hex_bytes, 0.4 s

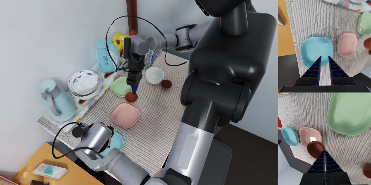R -33 791 591, -15 94 -31, 41 34 85, 5. L -159 802 322, -5 90 43, 52 -34 78, 26. Camera 894, 0 80 60, 100 0 0

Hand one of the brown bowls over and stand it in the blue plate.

7F57E48058017FF7F6FFF874DB18E67B39668C8C05
